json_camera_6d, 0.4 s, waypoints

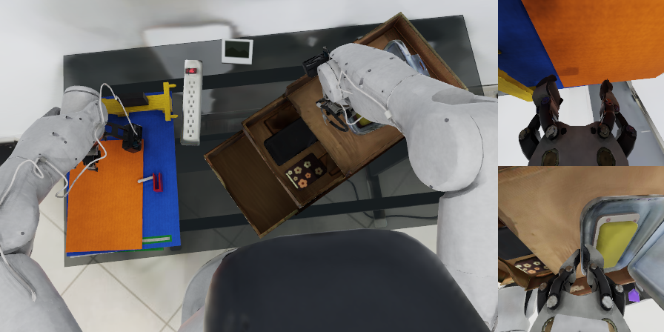R 232 -142 969, 17 12 98, 89 -44 -10, 4. L -408 -34 1021, -25 29 92, 4 95 -29, 74. Camera 1056, 0 -20 -98
{"right": {"position": [0.232, -0.142, 0.969], "rotation": [-0.421, -0.889, 0.182, 0.891, -0.442, -0.099], "gripper": 0.004}, "left": {"position": [-0.408, -0.034, 1.021], "rotation": [0.968, 0.037, 0.249, 0.039, 0.955, -0.294], "gripper": 0.074}}

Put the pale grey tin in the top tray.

{"right": {"position": [0.231, -0.140, 0.969], "rotation": [-0.420, -0.888, 0.190, 0.892, -0.442, -0.094], "gripper": 0.020}, "left": {"position": [-0.408, -0.033, 1.021], "rotation": [0.968, 0.036, 0.248, 0.040, 0.955, -0.294], "gripper": 0.074}}
